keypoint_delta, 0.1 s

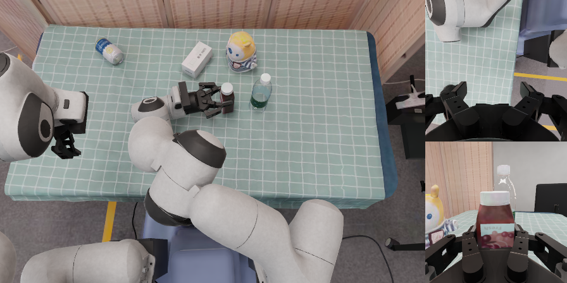R 35 963 498, 98 -1 21, 21 -1 -98, 47. L -364 741 267, 1 100 0, 5 0 -100, 85. Camera 1071, -1 95 32, 100 1 0

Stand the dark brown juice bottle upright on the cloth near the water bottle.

R500503500508502460491502538 L500500500500500500500500500
